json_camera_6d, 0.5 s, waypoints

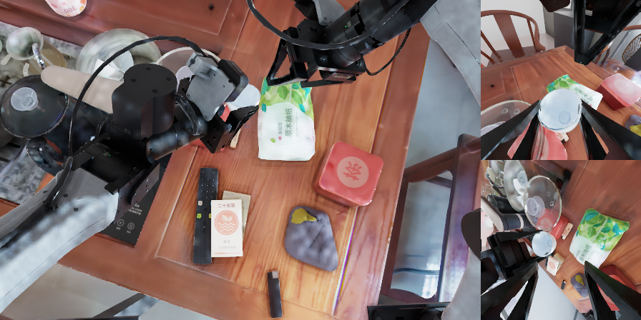R 76 -123 484, -55 26 79, 81 -9 59, 68. L -1 -99 517, 70 -43 57, 63 74 -22, 54. Camera 626, 2 -25 -97
{"right": {"position": [0.076, -0.123, 0.484], "rotation": [-0.223, -0.961, 0.165, 0.806, -0.086, 0.586], "gripper": 0.068}, "left": {"position": [-0.001, -0.099, 0.517], "rotation": [0.325, -0.514, -0.794, 0.631, 0.743, -0.223], "gripper": 0.054}}

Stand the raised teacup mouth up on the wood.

{"right": {"position": [0.063, -0.121, 0.491], "rotation": [-0.224, -0.955, 0.193, 0.793, -0.064, 0.606], "gripper": 0.068}, "left": {"position": [0.018, -0.100, 0.514], "rotation": [0.328, -0.378, -0.866, 0.493, 0.850, -0.185], "gripper": 0.048}}
